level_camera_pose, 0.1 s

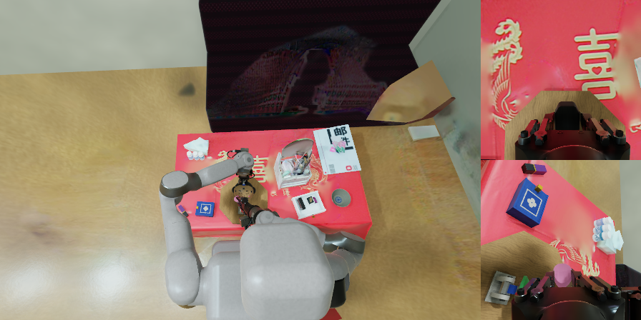R -39 1310 353, -46 71 54, -18 -67 72, 24. L 1 1337 502, 2 99 14, 100 -1 -5, 38. Camera 1491, -2 91 41, 100 2 0
R490827338454571554482433572024 L500834375502599514600499495038

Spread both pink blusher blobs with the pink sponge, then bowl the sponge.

R489827339456573553478434572018 L500834375502599514600499496032
